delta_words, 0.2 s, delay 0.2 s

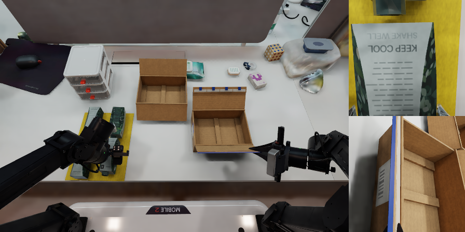R 262 597 219, -82 46 35, -1 -62 78, 4. L -227 653 216, -1 97 25, 100 1 -1, 55. Camera 704, 0 86 50, 100 -1 0

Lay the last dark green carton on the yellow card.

R right 2 down 1 away 65 tipnear 2 tipleft 1 close 4 L right 2 up 1 near 2 tipnear 1 cw 1 tipright 1 open 14
